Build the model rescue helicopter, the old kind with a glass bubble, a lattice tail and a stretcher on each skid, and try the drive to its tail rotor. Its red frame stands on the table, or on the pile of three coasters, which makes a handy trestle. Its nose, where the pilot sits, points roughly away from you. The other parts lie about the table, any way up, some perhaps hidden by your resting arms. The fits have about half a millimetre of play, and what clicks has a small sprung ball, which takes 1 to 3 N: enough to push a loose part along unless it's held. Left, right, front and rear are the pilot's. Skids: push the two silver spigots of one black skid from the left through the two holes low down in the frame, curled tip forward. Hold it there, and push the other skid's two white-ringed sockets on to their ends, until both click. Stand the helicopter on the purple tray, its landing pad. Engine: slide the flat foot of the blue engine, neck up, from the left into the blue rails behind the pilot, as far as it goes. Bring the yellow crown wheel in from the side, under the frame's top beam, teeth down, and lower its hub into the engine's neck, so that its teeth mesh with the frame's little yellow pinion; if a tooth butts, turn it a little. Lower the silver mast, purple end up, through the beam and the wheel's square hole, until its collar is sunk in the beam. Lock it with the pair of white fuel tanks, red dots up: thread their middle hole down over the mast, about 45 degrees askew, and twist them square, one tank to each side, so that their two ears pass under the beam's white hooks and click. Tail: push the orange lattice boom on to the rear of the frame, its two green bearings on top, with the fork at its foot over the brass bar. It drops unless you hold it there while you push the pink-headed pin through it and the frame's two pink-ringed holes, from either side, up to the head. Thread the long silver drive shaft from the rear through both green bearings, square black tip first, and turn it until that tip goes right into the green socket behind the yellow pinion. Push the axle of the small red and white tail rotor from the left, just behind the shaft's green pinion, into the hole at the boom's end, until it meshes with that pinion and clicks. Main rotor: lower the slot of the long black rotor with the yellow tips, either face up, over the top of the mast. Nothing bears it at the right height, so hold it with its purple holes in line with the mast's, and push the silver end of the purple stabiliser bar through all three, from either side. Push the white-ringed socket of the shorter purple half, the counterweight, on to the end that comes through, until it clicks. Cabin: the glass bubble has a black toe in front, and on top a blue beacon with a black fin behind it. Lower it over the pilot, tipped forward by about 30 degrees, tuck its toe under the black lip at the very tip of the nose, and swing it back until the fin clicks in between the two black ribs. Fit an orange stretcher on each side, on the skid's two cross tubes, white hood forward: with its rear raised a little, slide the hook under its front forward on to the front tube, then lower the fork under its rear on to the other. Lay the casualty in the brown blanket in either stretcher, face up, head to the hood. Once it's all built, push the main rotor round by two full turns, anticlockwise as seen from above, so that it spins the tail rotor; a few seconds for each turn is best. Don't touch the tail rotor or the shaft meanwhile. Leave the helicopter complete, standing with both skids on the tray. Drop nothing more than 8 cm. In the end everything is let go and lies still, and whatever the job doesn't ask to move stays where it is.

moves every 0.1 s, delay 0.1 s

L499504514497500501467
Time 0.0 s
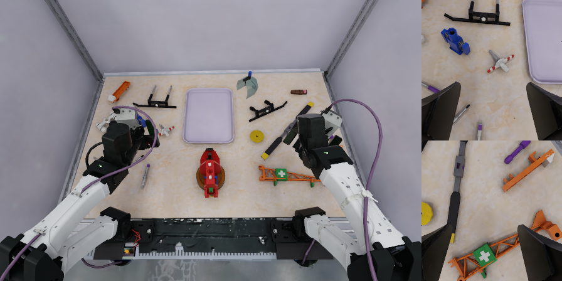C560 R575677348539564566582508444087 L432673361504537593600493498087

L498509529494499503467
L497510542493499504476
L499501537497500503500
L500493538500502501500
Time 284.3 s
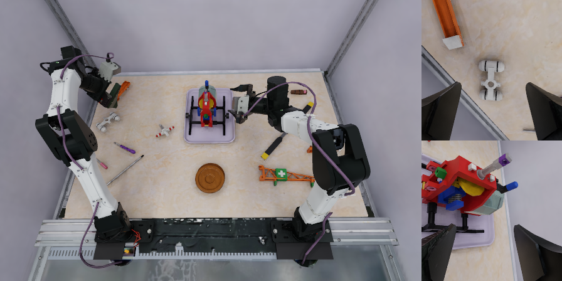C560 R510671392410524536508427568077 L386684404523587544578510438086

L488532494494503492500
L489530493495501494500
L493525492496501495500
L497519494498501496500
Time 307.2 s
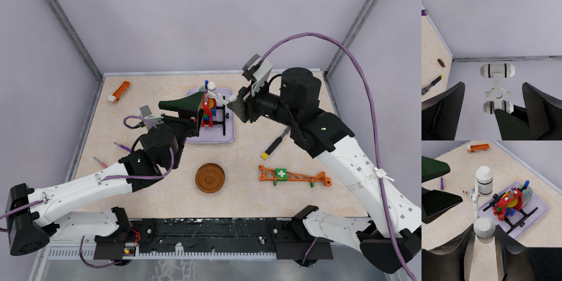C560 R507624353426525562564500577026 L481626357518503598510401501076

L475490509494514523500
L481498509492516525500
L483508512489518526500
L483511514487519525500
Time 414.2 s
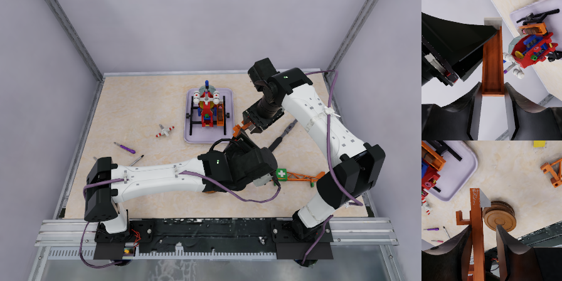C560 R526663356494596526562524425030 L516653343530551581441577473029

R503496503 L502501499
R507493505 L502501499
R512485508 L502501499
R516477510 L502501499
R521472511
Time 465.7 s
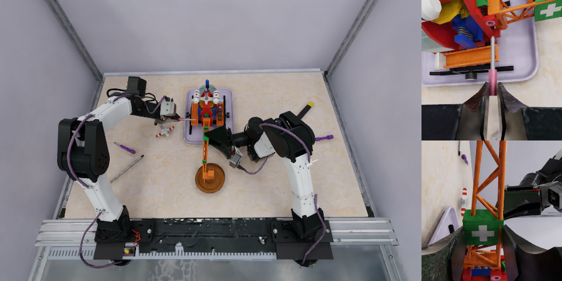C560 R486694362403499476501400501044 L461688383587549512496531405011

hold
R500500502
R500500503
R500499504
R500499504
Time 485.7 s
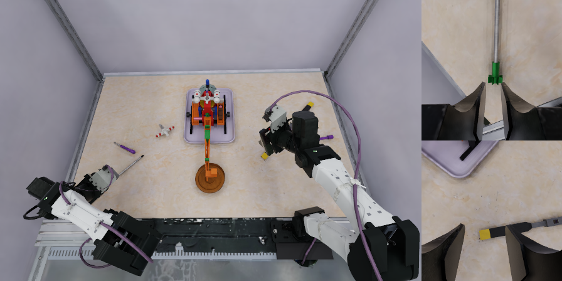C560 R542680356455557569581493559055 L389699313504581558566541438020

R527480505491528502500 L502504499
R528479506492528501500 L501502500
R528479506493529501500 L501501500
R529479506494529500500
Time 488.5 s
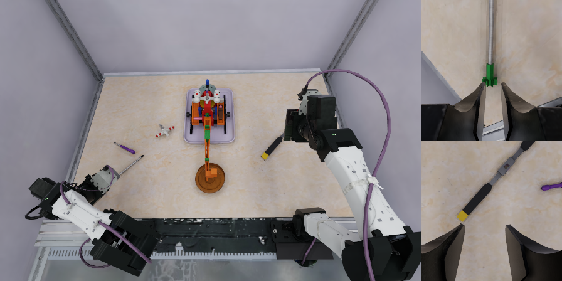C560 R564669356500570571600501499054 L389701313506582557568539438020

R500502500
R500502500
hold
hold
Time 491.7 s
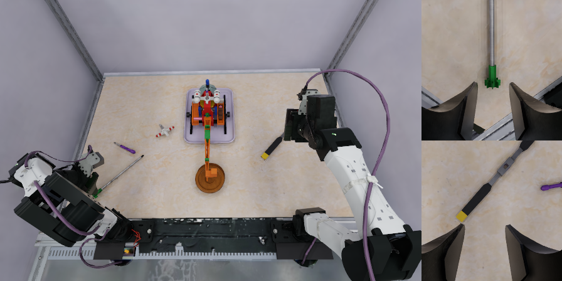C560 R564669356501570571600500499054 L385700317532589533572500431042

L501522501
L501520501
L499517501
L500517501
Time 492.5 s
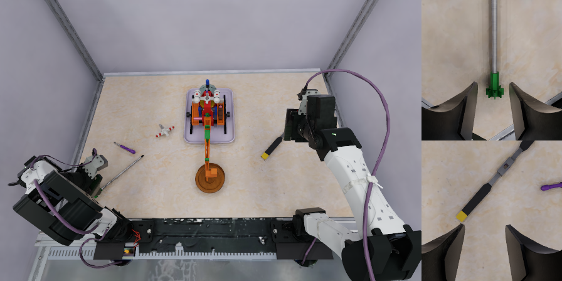C560 R564669356501570571600500499054 L386706318531589534572501431042

L503518499
L503516499
L502513499
L502510499
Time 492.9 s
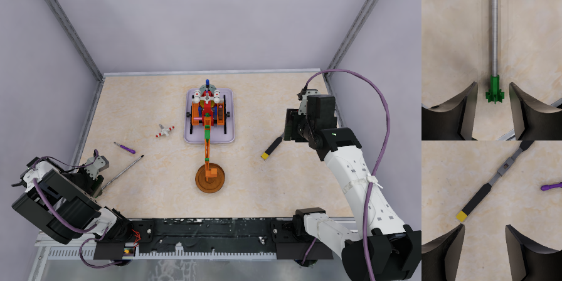C560 R564669356501570571600500499054 L386708318531589534572501431042

L503509499
L504509498
L504509498
L503507498
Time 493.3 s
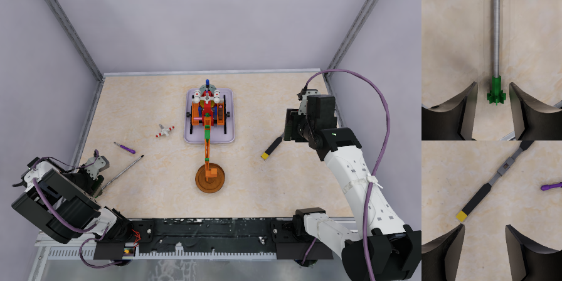C560 R564669356501570571600500499054 L386709318531589534572501431042

L501504500
hold
hold
hold
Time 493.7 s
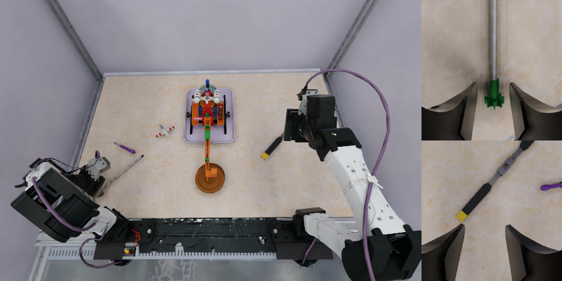C560 R564669356501570571600500499054 L386711318532589534572500431042

hold
hold
L501500500500500500460
L501500500500500500460
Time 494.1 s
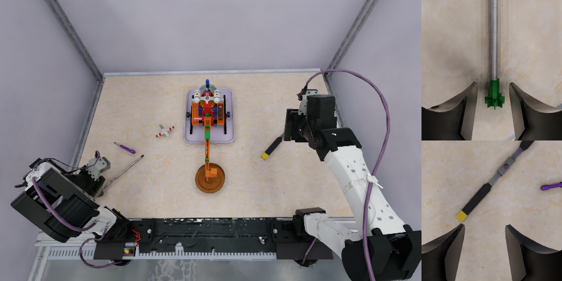C560 R564669356501570571600500499054 L386711318532589534572500431035

L501500500500500500473
L500499500500500500489
L500499500500500500489
L500500500500500500489
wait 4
R487501498497492503500 L500492499
R474503496494485506500 L501484499
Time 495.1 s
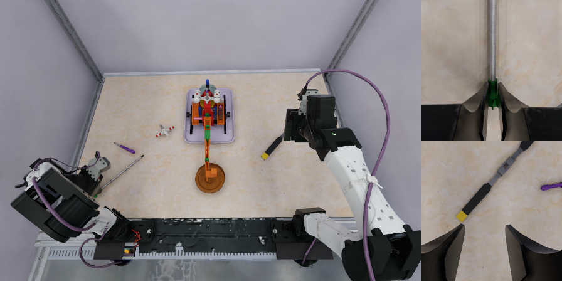C560 R564669356501571571600500499054 L386711318532589534573500431012

R464504495491479508500 L501472499
R458506493490476509500 L499460501
R456506491489475510500 L499461505497497501490
R456506489489475511500 L503469505492494499490
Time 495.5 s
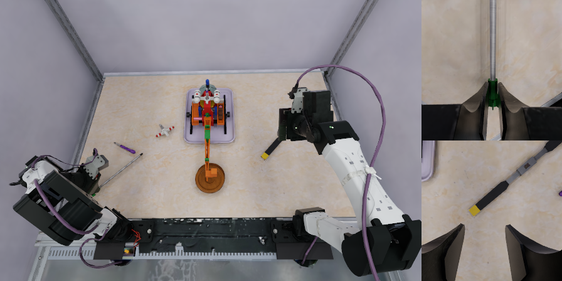C560 R556669356485575565599507515054 L386705318531589534573501431012

R456505489489475512500 L509475504486490497490
R455505488490475512500 L511476503482485498490
R455505487490474513500 L513476502479481500490
R454504486490474514500 L516476500478477501490
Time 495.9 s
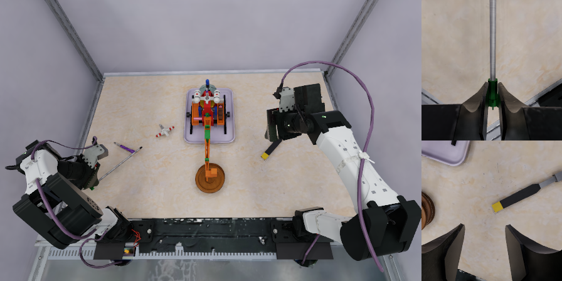C560 R544671354465578551592518535054 L389697321531591527576494435012

R455503487490475515500 L521476496478475504490
R454502486489475515500 L524476493478472506490
R455502485490476516500 L530477490481473509490
R456501485490476516500 L533475488484473512490
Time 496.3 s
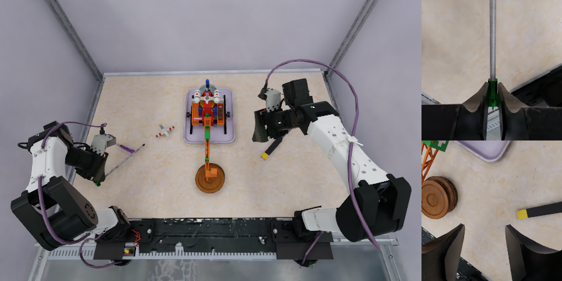C560 R532672353446577534579532552054 L397692322526596512586483451012

R467500486492482513500 L523479490489477512490
R467498486492483514500 L523479489493479513490
R466498485492482514500 L524481489495481514490
R470498486492484513500 L520484491497485513490
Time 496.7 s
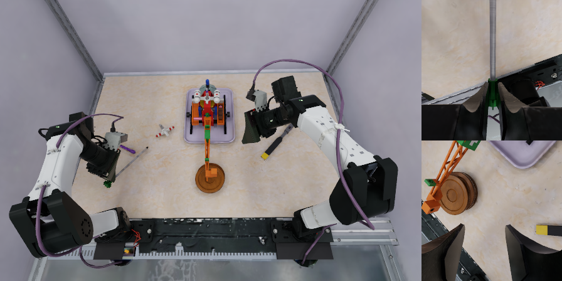C560 R523673352434573519566544561054 L408688320516599503593486467012

R469499486492484513500 L525484490501488513490
R470498485491484514500 L525485489503489513490
R470496486492485514500 L525486490505491513490
R469497486491485514500 L529487488507494511490
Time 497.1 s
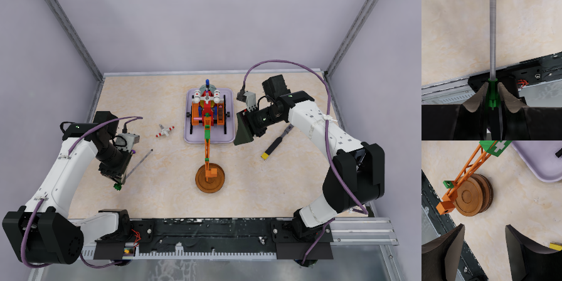C560 R515674351426567505553553566054 L419684316506600502596495471012

R470497485491486514500 L529489488509494510490
R470496485491485514500 L533490487511496509490
R477495485492488512500 L523492492510494507490
R476495485494489510500 L522493493511493505490
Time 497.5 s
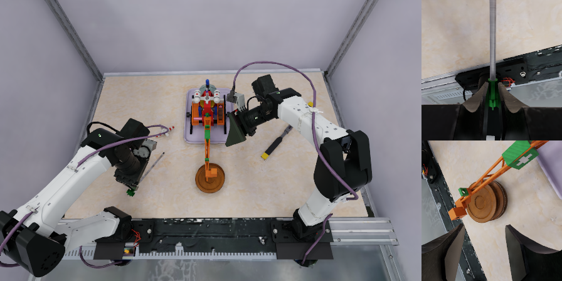C560 R506675350419559491538562568054 L433682309498600508593504464012

R474495484494489508500 L524493493513492503490
R469496485495488507500 L532492491516496502490
R475497487495490506500 L526492495515496500490
R486498488495493504500 L526492497516492497490
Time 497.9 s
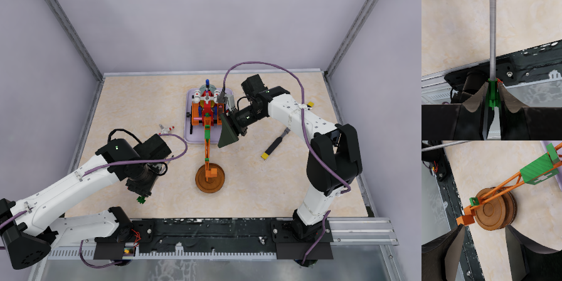C560 R500675348418556484530564570054 L441682304496599514592509463012

R495497490495496504500 L530492498517489494490
R497495491496497504500 L539492495519490491490
R497496491495497504500 L534492500516491491490
R498497491495498503500 L537493502516487488490
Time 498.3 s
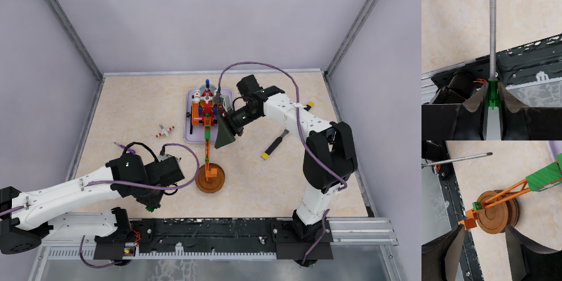C560 R498675348418555481527565571054 L448682298498597523593511464012

R498498492496498503500 L541492501516484485490
R499499494497499502500 L544492498517485483490
R499499496 L549492494516483479490
R500501497 L550492495515480476490
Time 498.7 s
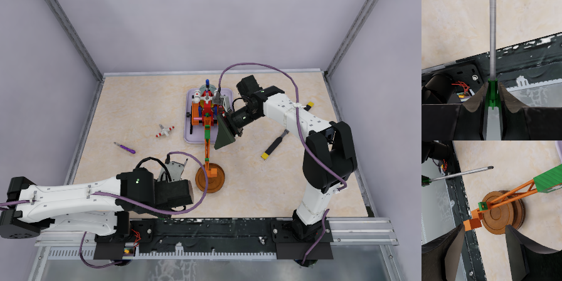C560 R497674346417552479524568569054 L457683293503595532596506471012

R500502498 L542491500513482479490
R501502498 L541491499511481477490
R501503498 L542492497511480475490
R501502498 L544493492510479472490
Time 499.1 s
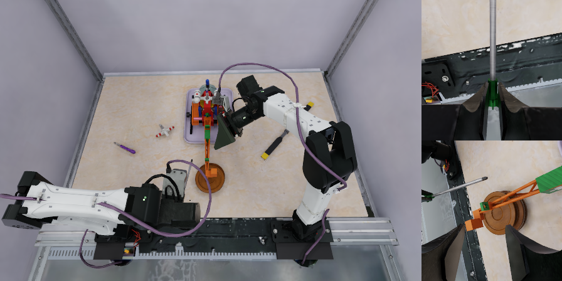C560 R497674346417551478524568569054 L467683288513591540598493484012

R501502498 L543495491509478471490
R501503498 L541498491507480473490
R501502499 L539499491506484477490
L533497495505489481490
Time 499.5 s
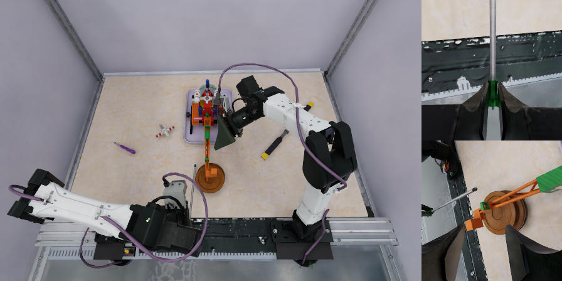C560 R497674345417551478524569568054 L478685280526585546596472498012

L529497496505494486490
L525496497505497489490
L522497496506500492490
L520497497506500493490
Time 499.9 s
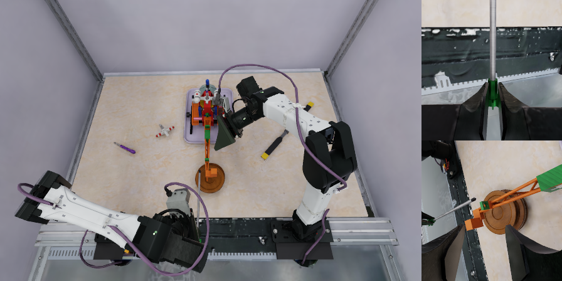C560 R497674345417551478524569568054 L483686277530583546594466501012

L517493505506500493490
L515490512505499493490
L513489517506498494490
L511490519506498494490
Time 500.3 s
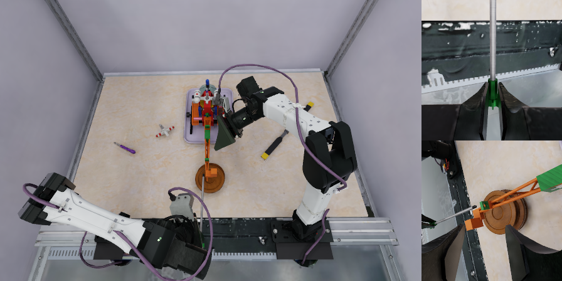C560 R497674345417551478524569568054 L485687275532583546594465500012

L509490521506499495490
L508490520506499495490
L507490517506500495490
L506490514506500495490
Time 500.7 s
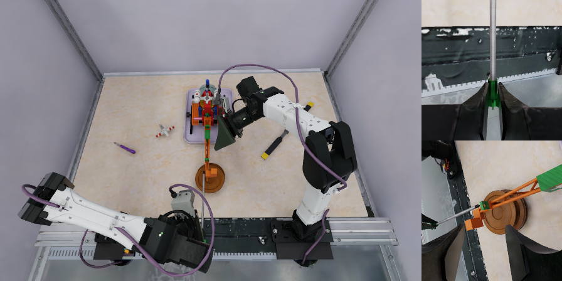C560 R497674345417551478524569568054 L486687277532583546593464501012

L506491512506500496490
L506491512506500496490
L506491512505499496490
L506491512505499496490
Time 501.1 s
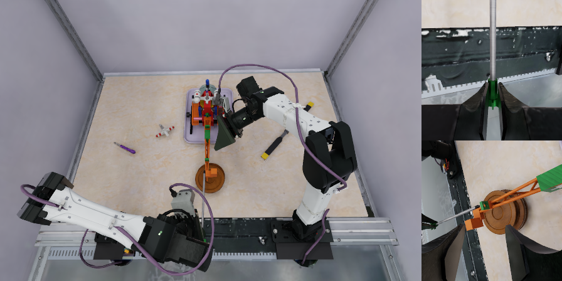C560 R497674345417551478524569568054 L486687277532583546593464500012

L506491511505499496490
L505492508504500496490
L503495505503500497490
L502497503
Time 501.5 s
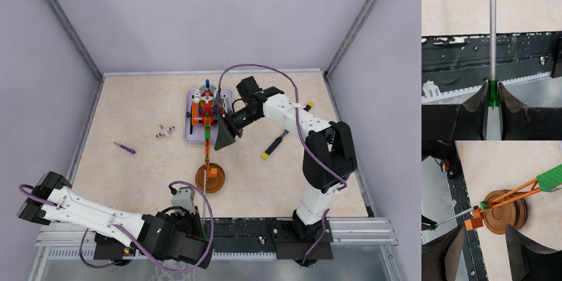C560 R497674345417551478524569568054 L487685280535580550592460499012

hold
hold
L499502499
L499502499
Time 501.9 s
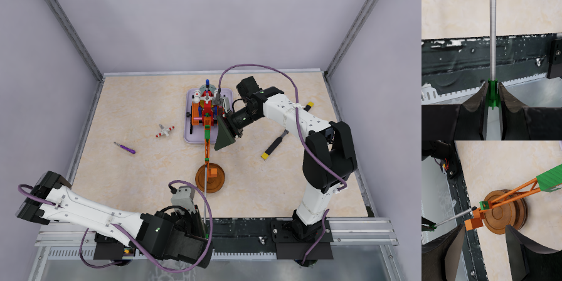C560 R497674345417551478524569568054 L487685281535579550591460499012

L499502499
L499502499
L499502499
L499502499
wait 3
L502500501
L504500503
L506500504499499500490
L506500506
L505500506
L505500505
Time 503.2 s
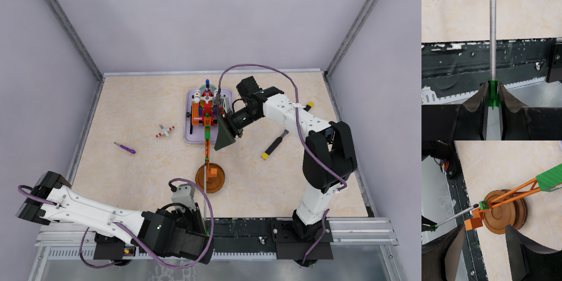C560 R497674345417551478524569569054 L488685283534579551591459501012

L504500502
L503500499
L502501497
L502501497
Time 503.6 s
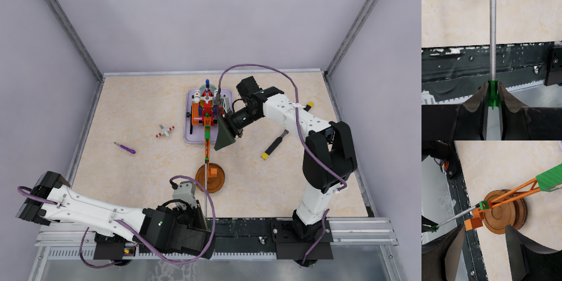C560 R497674345417551478524569569054 L488685284534578552591459501012

L501501497
L501501498
L501500498
hold
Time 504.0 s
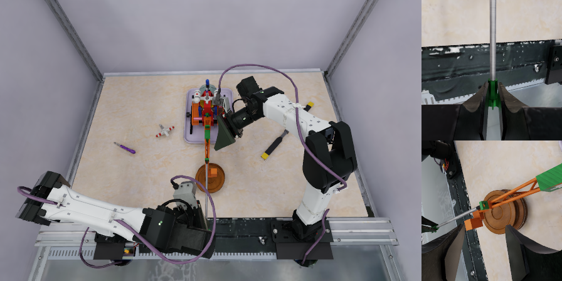C560 R497674345417551478524569569054 L489685284535579551592460500012

hold
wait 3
L500499502
L500499503
L500499505
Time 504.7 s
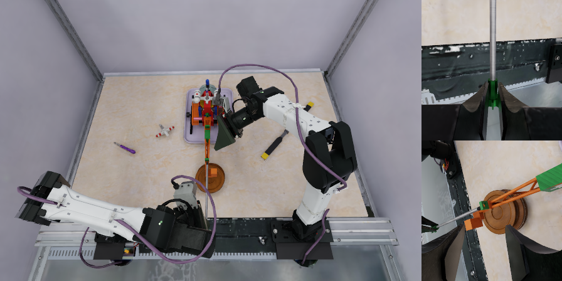C560 R497674345417551478524569569054 L489685284535579550592460500012

L500499505
L500499505
L500499505
L499499504
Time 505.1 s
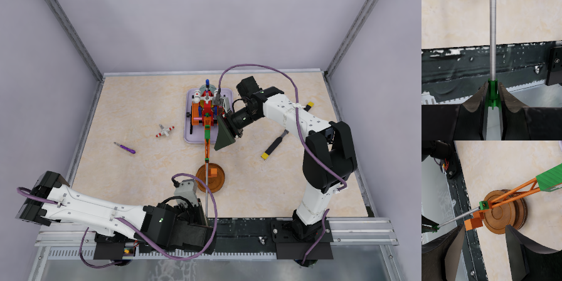C560 R497674345417551478524569569054 L489685285534579550592460500012

L499499502
hold
hold
hold
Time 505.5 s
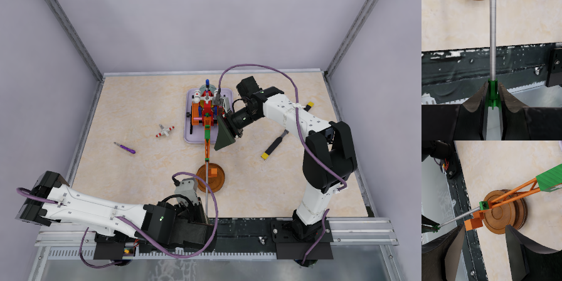C560 R497674345417551478524569569054 L489685286534579551592461500012

hold
hold
hold
hold
hold
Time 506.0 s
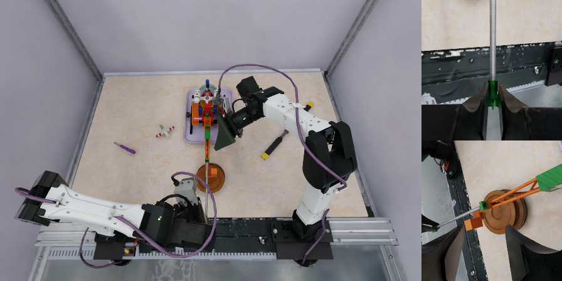C560 R497674345417551478524569569054 L489685286535579550592460500012

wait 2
L500500502
L500500504
L500500508
L500500511
L500500516
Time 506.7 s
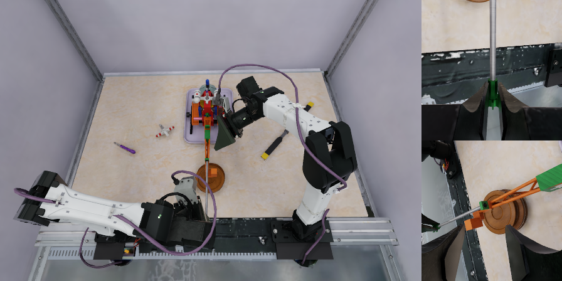C560 R497674345417551478524569569054 L489685287535579550592460500012

L500500519
L500500521
L500500521
L501501521
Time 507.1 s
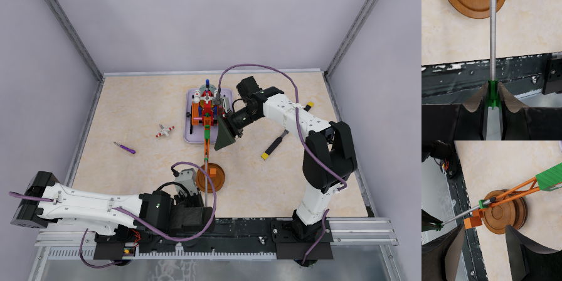C560 R497674345417551478524569569054 L488685294534579551591459502012

L501501521
L501501521
L501501520
L501500520
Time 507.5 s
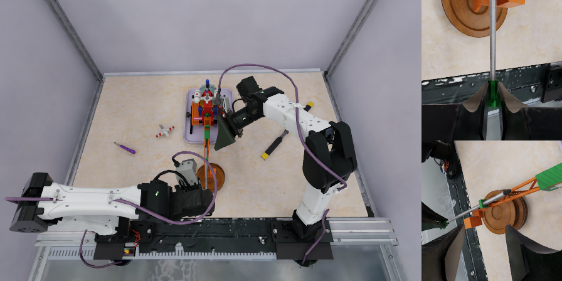C560 R497674346417551478524569569054 L488685302534579551591460502012

L502500521
L502500521
L503500521
L503501513
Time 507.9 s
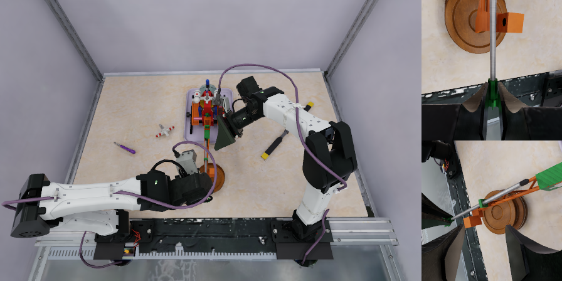C560 R497674346417551478524569569054 L488685309534579551592460502012

L504501512
L504501511
L505501513
L505501510
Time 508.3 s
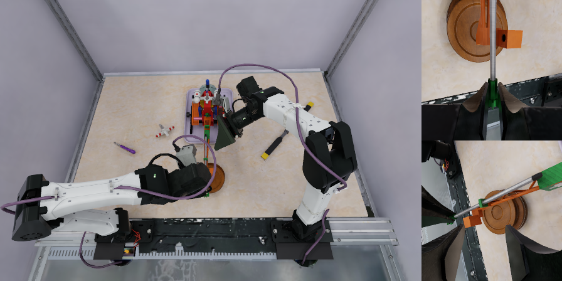C560 R497674346417551478524569569054 L487684313534579550592460501012

L506501508501501500490
L506501508
L506501510
L506500512
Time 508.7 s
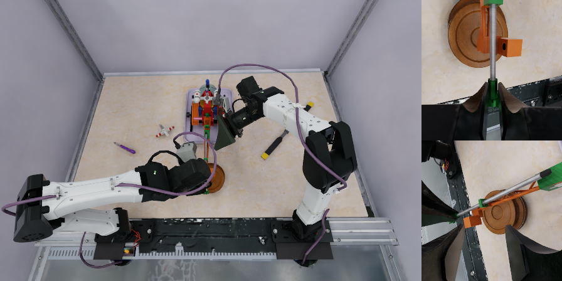C560 R497674346417551478524569569054 L487685315534579550592460500012

L506500512
L506500508
L506499505
L506499502
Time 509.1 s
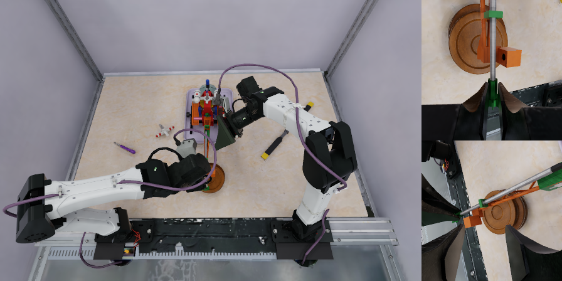C560 R497674346417551478524569569054 L487685318534579551592460500012

L505499502
L505499502
L505499502
L505499502
L503498502
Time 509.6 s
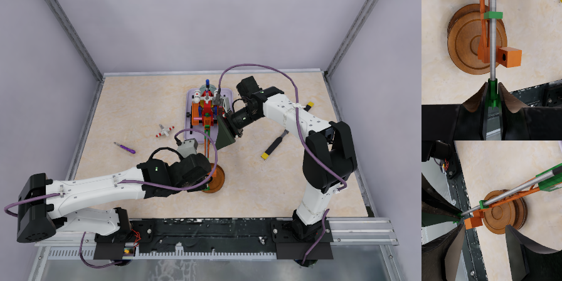C560 R497674346417551478524569569054 L488685318534579551592460500012

L503498501
L502498500
L501499500
L501499499
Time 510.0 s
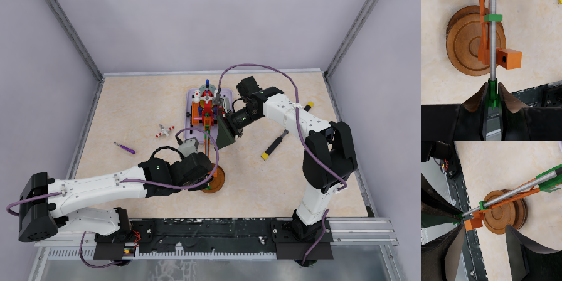C560 R497674346417551478524569569054 L489685319534579551592460500012

hold
L500499501
L500499502
L500499503
L500500504
L501499505
L501500505
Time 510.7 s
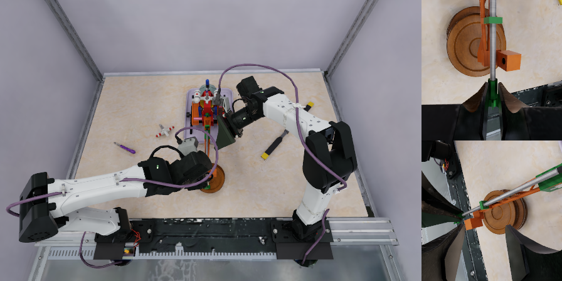C560 R497674346417551478524569569054 L488685319534579550592460501012

L501500506
L501500506
L501500505
L501500503
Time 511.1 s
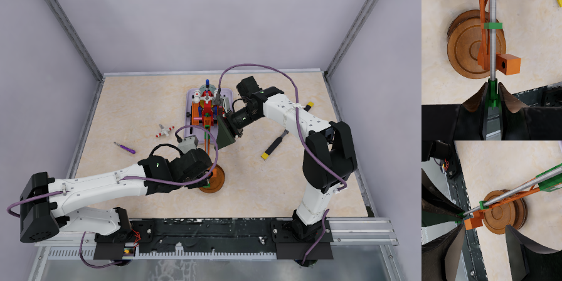C560 R497674346417551478524569569054 L488685321534579550592460500012

hold
hold
hold
hold
hold
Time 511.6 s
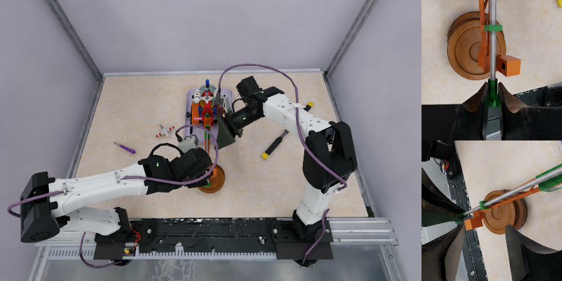C560 R497674346417551478524569569054 L488685321534579550592460500012

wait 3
L500500501
L500500502
L500500505
L500500507
L500500510
